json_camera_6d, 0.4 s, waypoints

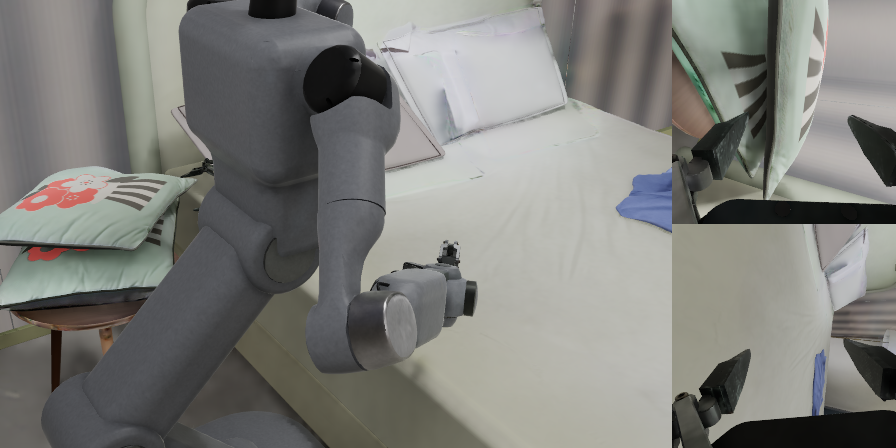R 222 101 1634, 19 -4 98, 9 -99 -6, 87. L -354 -74 2008, -95 18 27, -28 -87 -40, 87. Camera 999, 0 -89 -46
{"right": {"position": [0.222, 0.101, 1.634], "rotation": [-0.977, -0.102, 0.187, 0.092, -0.994, -0.061], "gripper": 0.087}, "left": {"position": [-0.354, -0.074, 2.008], "rotation": [-0.163, 0.456, -0.875, -0.280, -0.871, -0.403], "gripper": 0.087}}

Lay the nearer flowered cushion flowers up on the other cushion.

{"right": {"position": [0.222, 0.101, 1.634], "rotation": [-0.977, -0.102, 0.186, 0.092, -0.994, -0.061], "gripper": 0.088}, "left": {"position": [-0.339, -0.127, 1.974], "rotation": [-0.159, 0.450, -0.879, -0.402, -0.843, -0.359], "gripper": 0.088}}
